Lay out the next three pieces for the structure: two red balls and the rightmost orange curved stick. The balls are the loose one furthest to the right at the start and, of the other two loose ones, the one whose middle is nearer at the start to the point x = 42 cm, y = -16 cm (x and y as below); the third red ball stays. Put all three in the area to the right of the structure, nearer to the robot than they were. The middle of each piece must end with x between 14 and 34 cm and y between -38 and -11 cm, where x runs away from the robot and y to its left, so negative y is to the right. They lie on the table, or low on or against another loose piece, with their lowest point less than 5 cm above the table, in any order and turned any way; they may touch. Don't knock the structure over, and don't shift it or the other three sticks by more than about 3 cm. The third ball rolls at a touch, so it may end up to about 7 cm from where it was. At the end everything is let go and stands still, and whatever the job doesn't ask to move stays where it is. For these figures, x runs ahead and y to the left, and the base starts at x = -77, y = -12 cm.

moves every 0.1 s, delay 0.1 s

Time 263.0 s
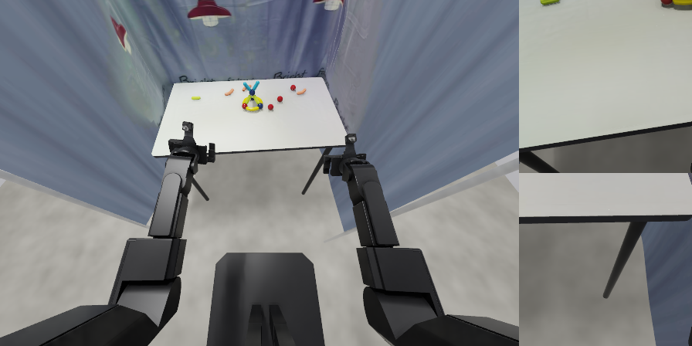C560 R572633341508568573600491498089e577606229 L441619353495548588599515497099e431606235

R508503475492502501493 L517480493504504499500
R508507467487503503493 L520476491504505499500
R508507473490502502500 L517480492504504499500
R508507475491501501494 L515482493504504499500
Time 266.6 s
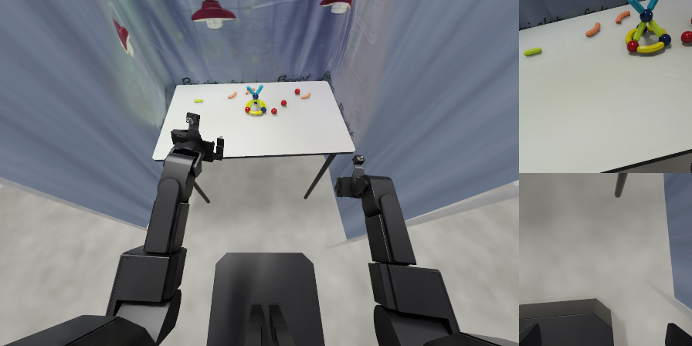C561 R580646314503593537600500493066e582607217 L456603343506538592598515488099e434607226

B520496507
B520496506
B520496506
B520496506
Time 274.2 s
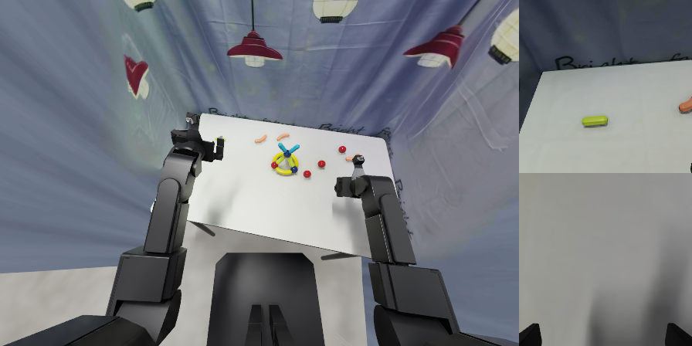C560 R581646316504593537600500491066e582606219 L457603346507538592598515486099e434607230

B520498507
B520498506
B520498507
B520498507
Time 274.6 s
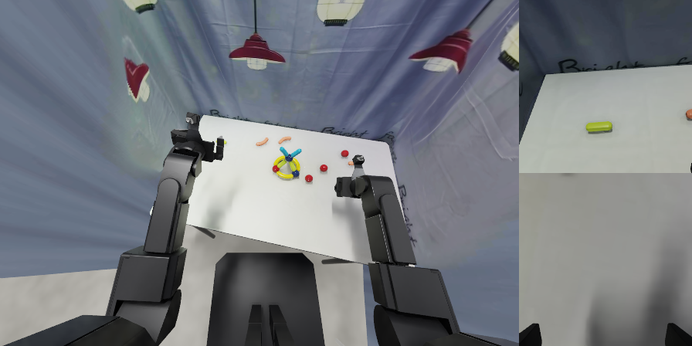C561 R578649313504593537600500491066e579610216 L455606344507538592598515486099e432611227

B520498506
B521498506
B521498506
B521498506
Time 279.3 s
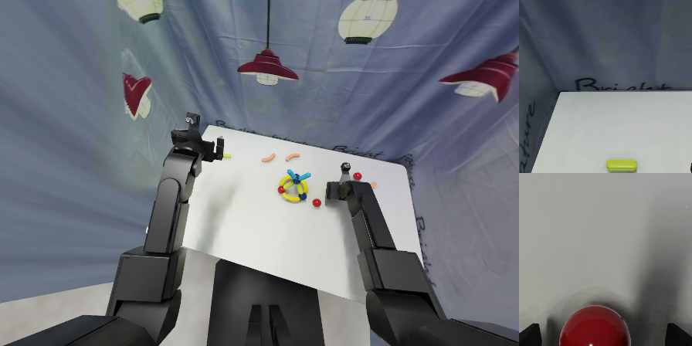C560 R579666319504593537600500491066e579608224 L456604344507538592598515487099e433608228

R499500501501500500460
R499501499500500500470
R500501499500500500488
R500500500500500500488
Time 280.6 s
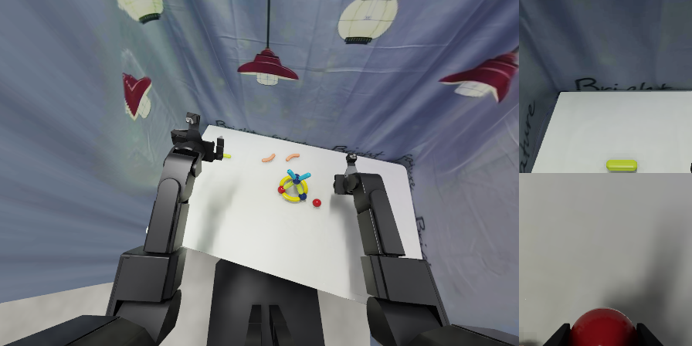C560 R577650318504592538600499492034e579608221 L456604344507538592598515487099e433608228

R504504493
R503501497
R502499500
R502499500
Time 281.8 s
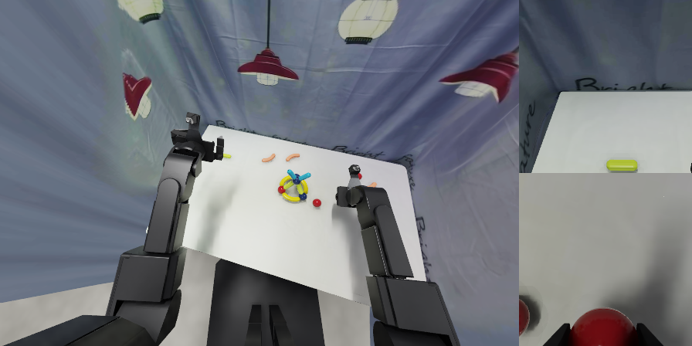C560 R577651307504593537600499491034e579607210 L456604344507538592598515487099e433608228

R496510467
R496525473
R496532489
R495526497
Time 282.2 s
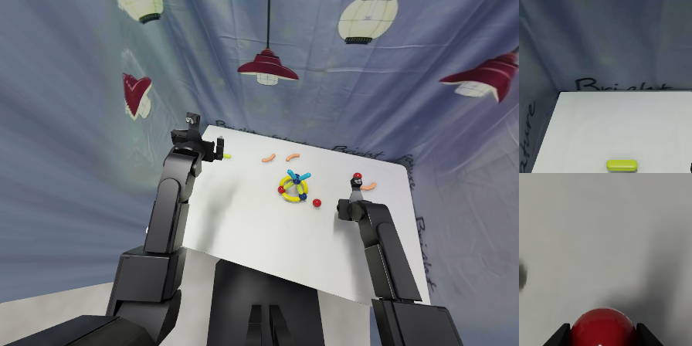C560 R578656298505592539600498491034e579606201 L456604344507538592598515487099e433608228

R493523497497499502490
R492520502
R493516501
R493510503
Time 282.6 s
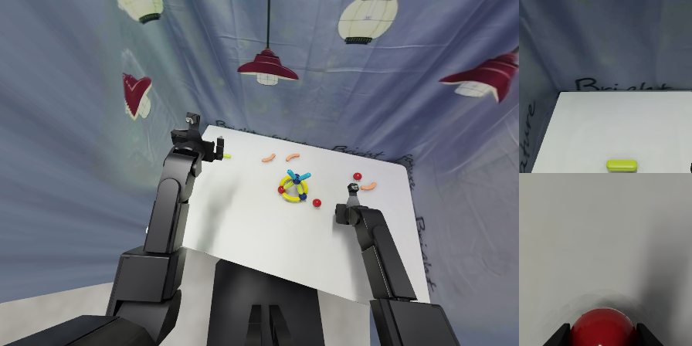C560 R578664296505593538600498491034e579606201 L456604344507538592598515487099e433608228

R493502507501500501519
R492502506501500501519
R492501506501500501514
R491501506
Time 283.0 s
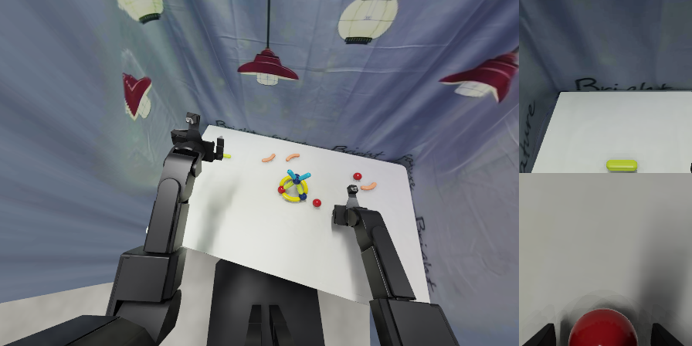C560 R579665296505592538600498490051e578606201 L456604344507538592598515487099e433608228

R492501505
R492501505
R494501505
R496485505
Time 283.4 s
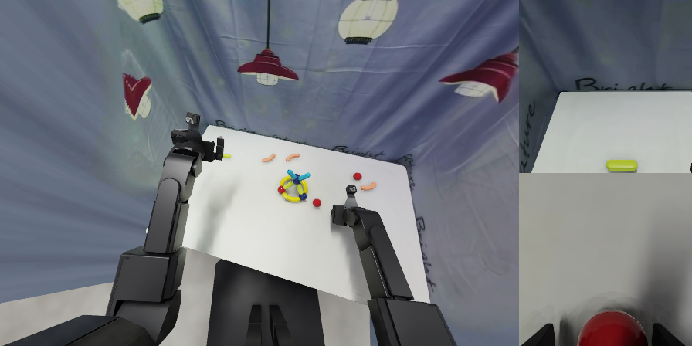C560 R577666296504593538600500490051e578606201 L456604344507538592598515487099e433608228

R499469504
R503452510
R509445513503500499500
R510462511503500499500
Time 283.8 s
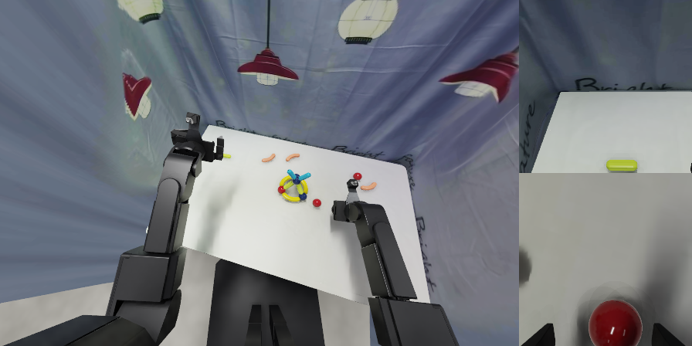C560 R575656297503594534600500491051e577606202 L456604344507538592598515487099e433608228

R511479511505500499500
R510493503
R510497500
R510497499
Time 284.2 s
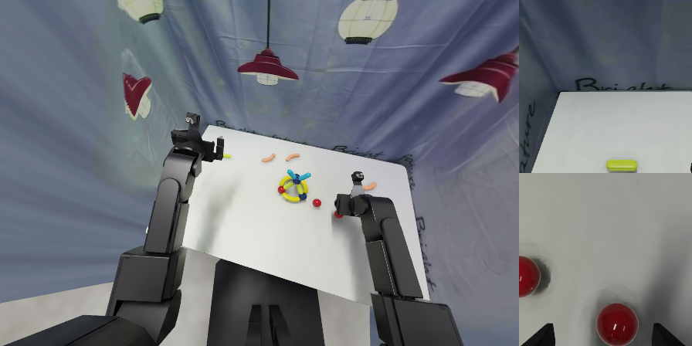C560 R575649300502593537600502491051e578606203 L456604344507538592598515487099e433608228

R510497499
R507498499
R503499499
hold
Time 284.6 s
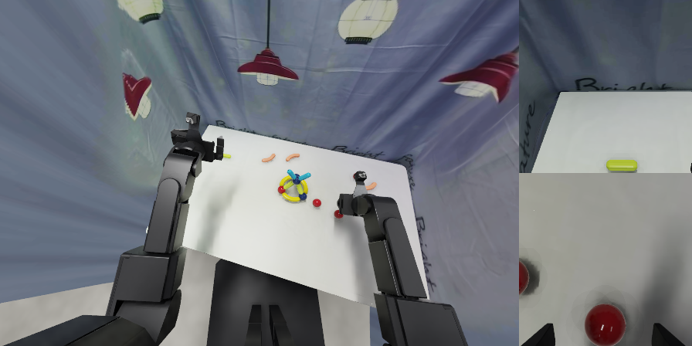C560 R577649300503593537600500491051e579606203 L456604344507538592598515487099e433608228

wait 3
R511498511500503499500
R521496521500505499500
R518496521501504500500
R519497523501505500500
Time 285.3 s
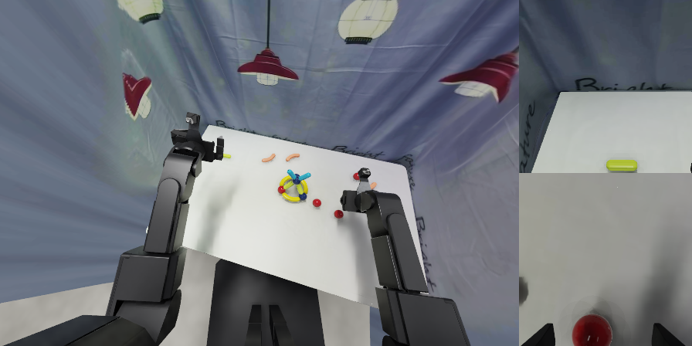C560 R582647304505592538599500488051e581606206 L456604344507538592598515487099e433608228

R521501522499506500500
R523500526499506500500
R526496529500506500500
R526498527499506500500
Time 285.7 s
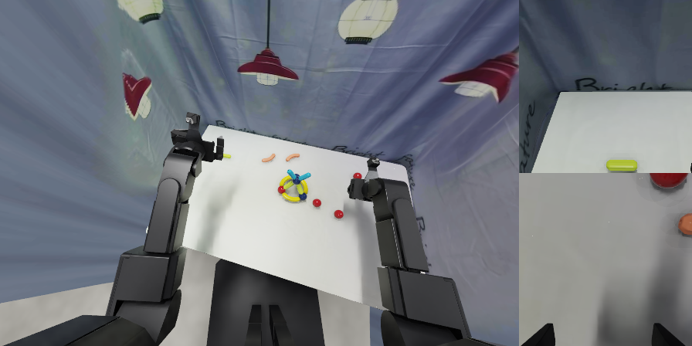C560 R590645312508592538598500481051e583606215 L456604344507538592598515487099e433608228

R524500524499506500500
R524499526500506500500
R523501525499506501500
R522501523499506501500
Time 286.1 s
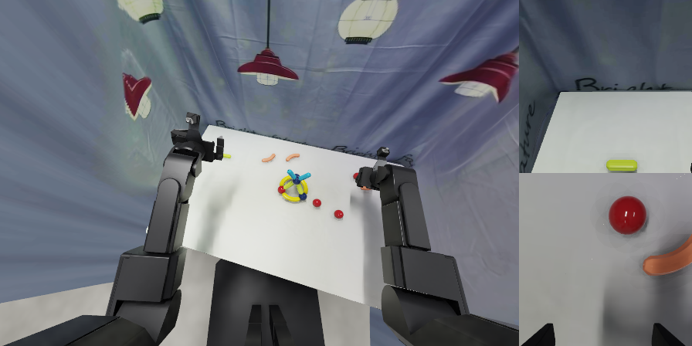C560 R599644321511592537596500473051e586606225 L456604344507538592598515487099e433608228

R515500516499504500500
R509507511e508496513
R507513510499502500500e507496512
R507513510
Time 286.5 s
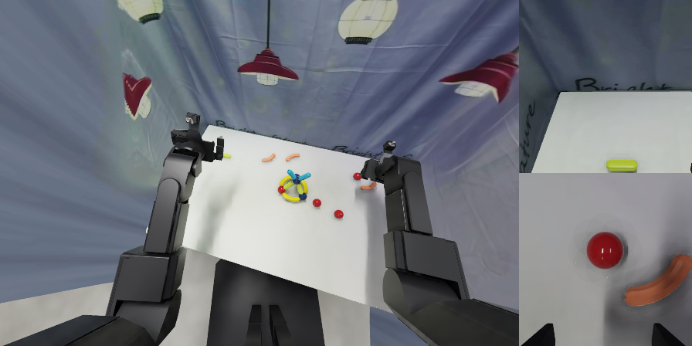C560 R605644327512592537595500468051e589604231 L456604344507538592598515487099e433608228

R503510510
R501508509499501501500
R502507507
R502507508
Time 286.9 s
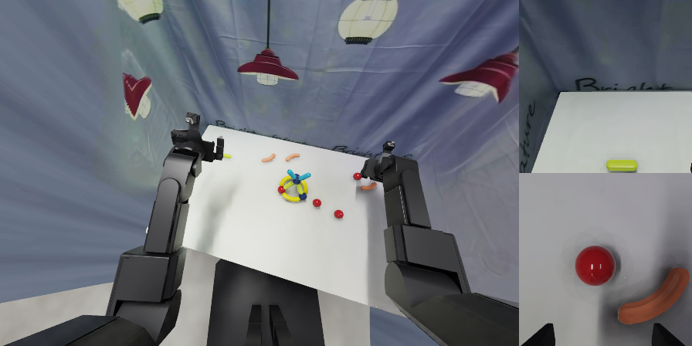C560 R608647330513592536594500466051e590603234 L456604344507538592598515487099e433608228

R502507508
R502506507
R501504506
R499502504
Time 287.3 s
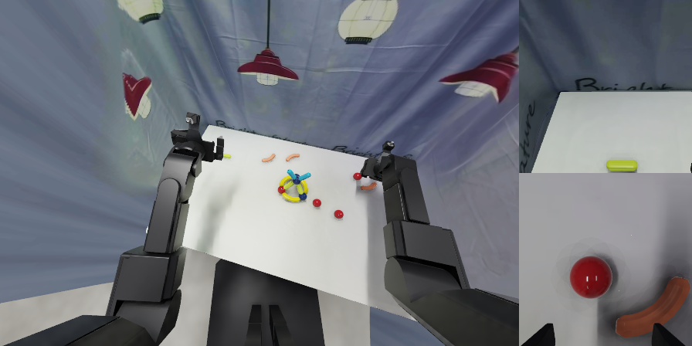C560 R609649331513592536594500465051e591603236 L456604344507538592598515487099e433608228

R498501503
R498501503
R498501503
R498501503
R498501503
R499500502
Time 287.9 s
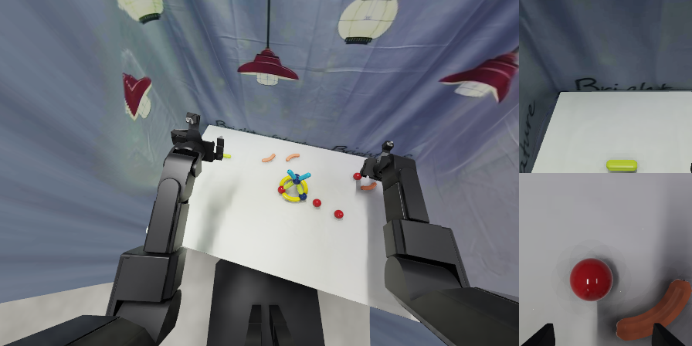C560 R609650332513593536594500466051e591603237 L456604344507538592598515487099e433608228

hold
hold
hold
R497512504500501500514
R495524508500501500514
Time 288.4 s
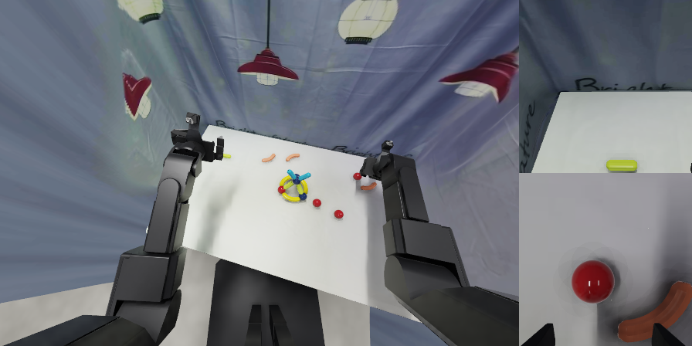C560 R609650333513592536594500466054e591602238 L456604344507538592598515487099e433608228

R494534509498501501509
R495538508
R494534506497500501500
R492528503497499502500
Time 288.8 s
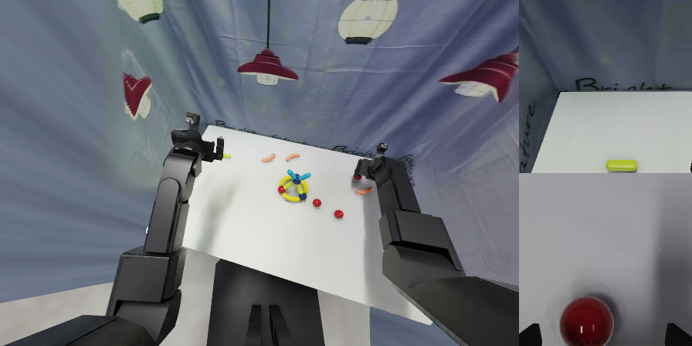C560 R611659337515592537593499464065e591601243 L456604344507538592598515487099e433608228

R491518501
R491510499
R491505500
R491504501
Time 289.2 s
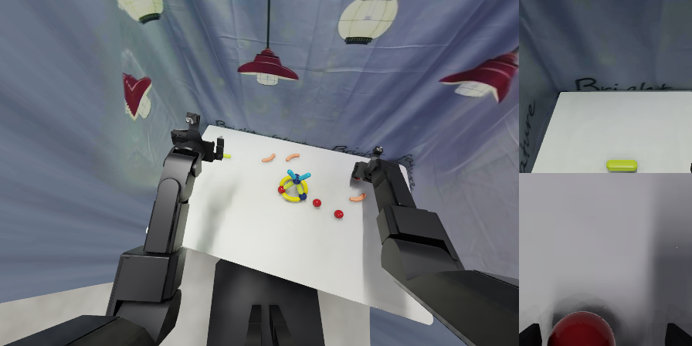C560 R612665338514593535593499464065e591600246 L456604344507538592598515487099e433608228

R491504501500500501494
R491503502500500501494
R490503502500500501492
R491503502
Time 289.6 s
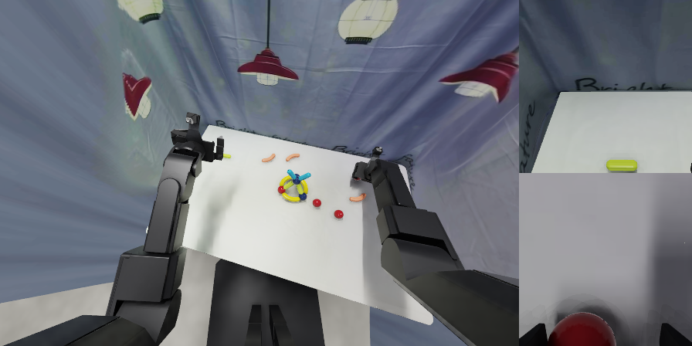C560 R611665338514593535593500464059e591600246 L456604344507538592598515487099e433608228

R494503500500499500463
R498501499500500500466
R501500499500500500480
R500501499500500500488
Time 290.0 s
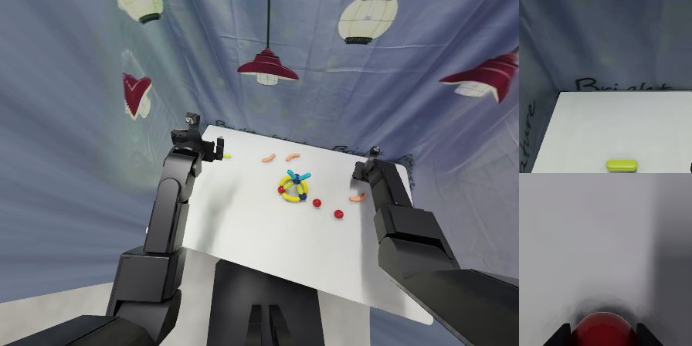C560 R609666338513593536594500465034e590601247 L456604344507538592598515487099e433608228

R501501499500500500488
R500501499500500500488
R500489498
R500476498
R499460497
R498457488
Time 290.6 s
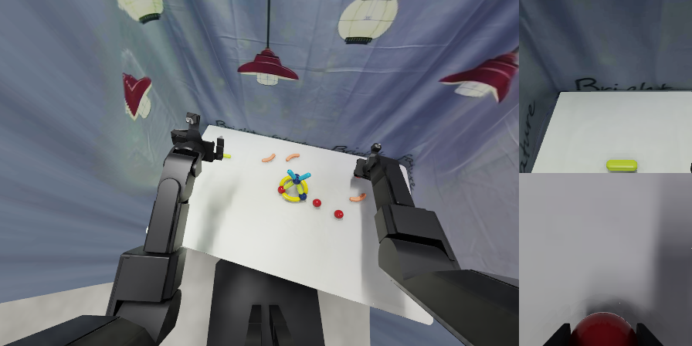C560 R608659339512593534594501465034e589601246 L456604344507538592598515487099e433608228

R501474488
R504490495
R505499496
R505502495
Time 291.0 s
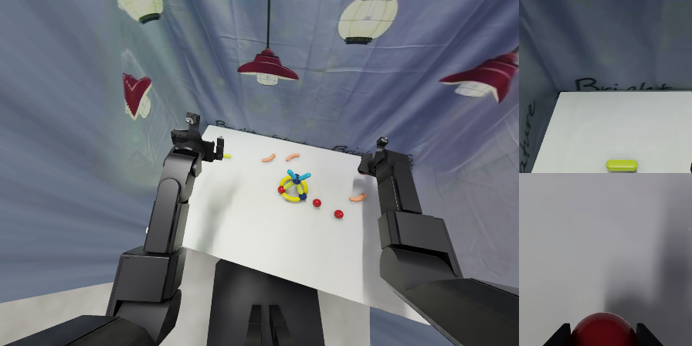C560 R606650337512592536594501466034e589602242 L456604344507538592598515487099e433608228

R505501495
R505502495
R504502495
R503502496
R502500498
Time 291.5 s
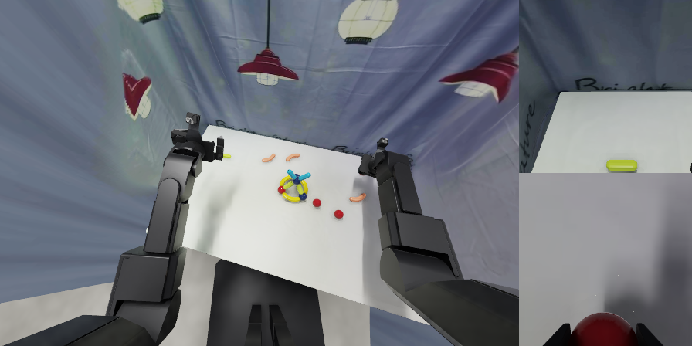C560 R607651336512593535594501466034e589602241 L456604344507538592598515487099e433608228

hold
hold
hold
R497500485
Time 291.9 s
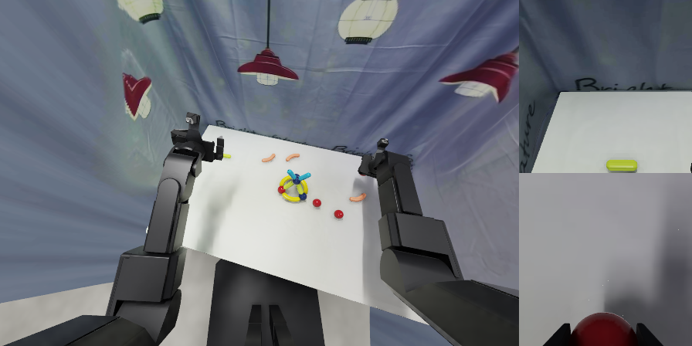C560 R607651336512593536594501466034e589603240 L456604344507538592598515487099e433608228

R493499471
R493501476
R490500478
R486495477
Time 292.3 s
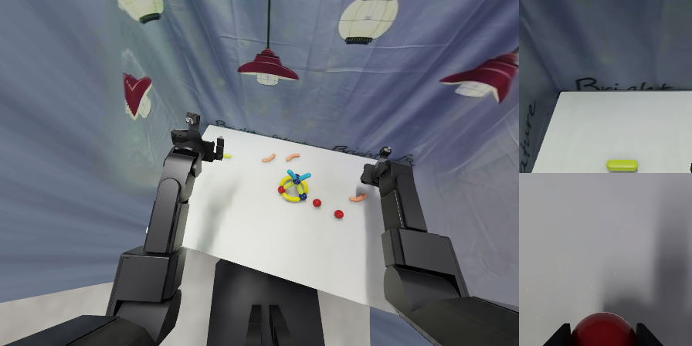C560 R607651326514593534594499465034e589604231 L456604344507538592598515487099e433608228

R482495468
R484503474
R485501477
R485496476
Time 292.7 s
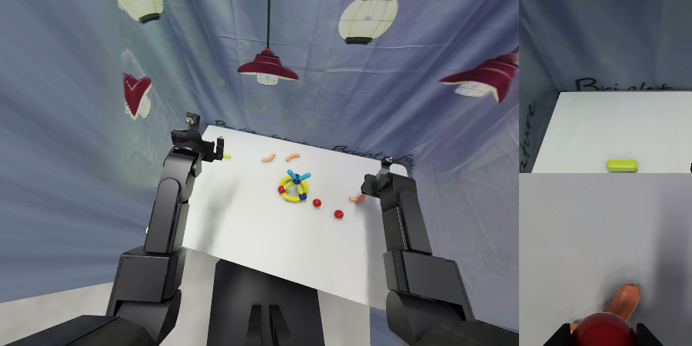C560 R604651315514593535594498465034e587605220 L456604344507538592598515487099e433608228

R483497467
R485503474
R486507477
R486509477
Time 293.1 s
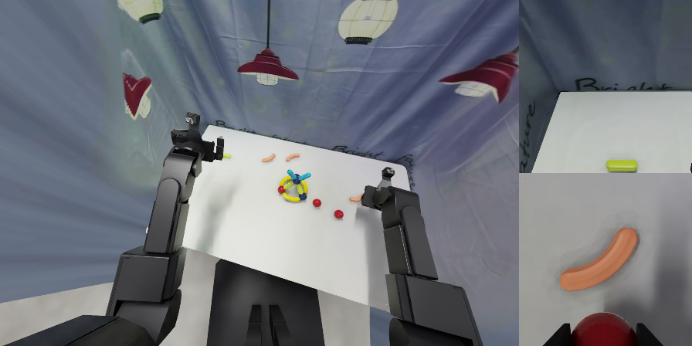C560 R600651305514593535594498466034e585605209 L456604344507538592598515487099e433608228

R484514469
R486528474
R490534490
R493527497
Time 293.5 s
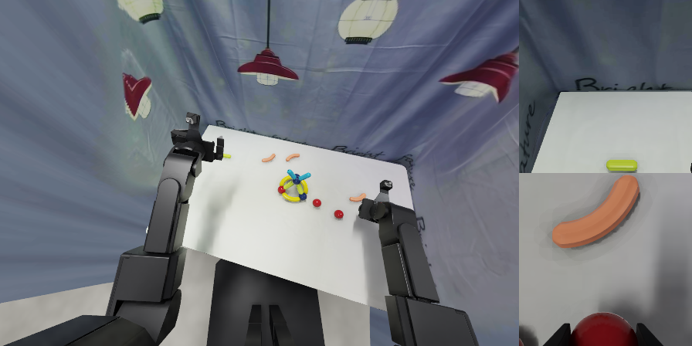C560 R598656296515592537594498465034e582605200 L456604344507538592598515487099e433608228

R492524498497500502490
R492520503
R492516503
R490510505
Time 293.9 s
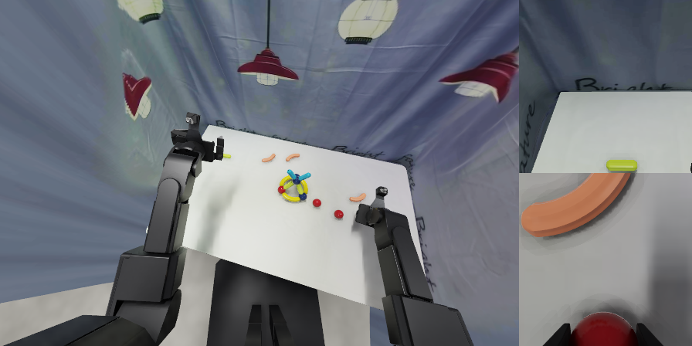C560 R599664293516592535593498464034e581605200 L456604344507538592598515487099e433608228

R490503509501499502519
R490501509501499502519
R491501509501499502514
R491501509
